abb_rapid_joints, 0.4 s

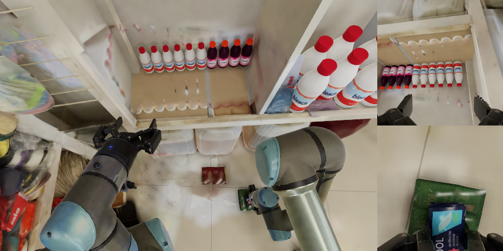R joints 113 -9 127 -209 -90 -84, 247 -128 46, -1 -1 -100, -95 -31 1, 41. L joints -62 -33 -152 -32 67 16, 370 303 728, 84 0 -55, 0 100 0, 88. Camera 177 108 1241, 35 11 -93, 12 -99 -7
T_ROB_R: MoveAbsJ [113.3,-8.5,127.4,-209.4,-90.3,-84.4], vmax, fine, tool0;
T_ROB_R: g_MoveTo 41.3;
T_ROB_L: MoveAbsJ [-62.5,-33.3,-151.9,-31.6,66.8,16.4], vmax, fine, tool0;
T_ROB_L: g_MoveTo 87.6;

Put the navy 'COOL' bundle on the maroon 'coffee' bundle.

T_ROB_R: MoveAbsJ [112.9,-10.7,129.2,-209.3,-90.2,-84.8], vmax, fine, tool0;
T_ROB_R: g_MoveTo 0.9;
